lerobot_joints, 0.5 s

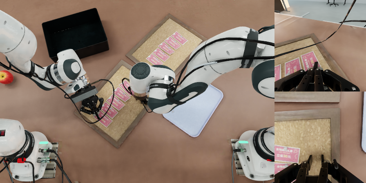R joints 42 34 23 -118 -25 149 123, 230 12 17, 0 1 -100, -63 -78 -1, 29. L joints 2 28 -36 -148 -39 134 158, 141 225 22, -72 -35 -60, -42 91 -2, 0. Camera -91 12 1038, 34 1 -94, 0 -100 -1
{"right_j1.pos": 42.3, "right_j2.pos": 34.2, "right_j3.pos": 22.8, "right_j4.pos": -117.9, "right_j5.pos": -25.3, "right_j6.pos": 148.6, "right_j7.pos": 122.9, "right_grip.pos": 33, "left_j1.pos": 2.3, "left_j2.pos": 28.5, "left_j3.pos": -35.7, "left_j4.pos": -147.6, "left_j5.pos": -39.3, "left_j6.pos": 134.1, "left_j7.pos": 158.4, "left_grip.pos": 0}

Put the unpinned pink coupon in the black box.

{"right_j1.pos": 42.3, "right_j2.pos": 34.6, "right_j3.pos": 22.7, "right_j4.pos": -118.0, "right_j5.pos": -25.3, "right_j6.pos": 148.7, "right_j7.pos": 122.9, "right_grip.pos": 32, "left_j1.pos": 4.7, "left_j2.pos": 31.9, "left_j3.pos": -40.8, "left_j4.pos": -148.6, "left_j5.pos": -38.5, "left_j6.pos": 139.0, "left_j7.pos": 154.9, "left_grip.pos": 0}
